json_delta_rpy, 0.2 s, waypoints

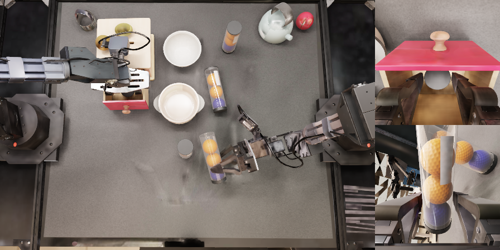R -110 -64 88, -27 95 -14, 39 -2 -92, 41. L 109 180 57, 14 0 -99, -3 100 0, 44. Camera -155 9 943, 18 0 -98, 0 -100 0

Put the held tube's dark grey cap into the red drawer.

{"right": {"position": {"x": 0.0, "y": 0.0, "z": 2.0}, "rotation": {"roll": -1.8, "pitch": 14.1, "yaw": -3.8}, "grip": 0.00}, "left": {"position": {"x": 0.0, "y": 0.0, "z": -4.0}, "rotation": {"roll": 0.5, "pitch": 0.3, "yaw": 0.8}, "grip": 0.89}}
